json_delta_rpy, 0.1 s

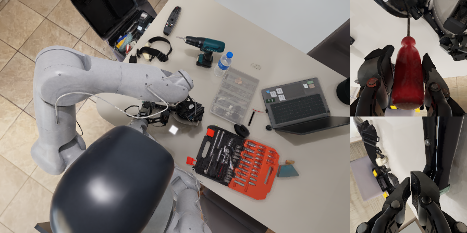R 344 191 48, 80 25 -54, -52 -15 -84, 0. L 392 60 221, 11 3 -99, -94 33 -10, 32. Camera 199 -61 1086, 14 10 -99, 56 -83 0

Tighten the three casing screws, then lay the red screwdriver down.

{"left": {"position": {"x": -0.2, "y": 1.3, "z": 0.0}, "rotation": {"roll": -0.2, "pitch": -0.2, "yaw": -3.1}, "grip": 0.00}}
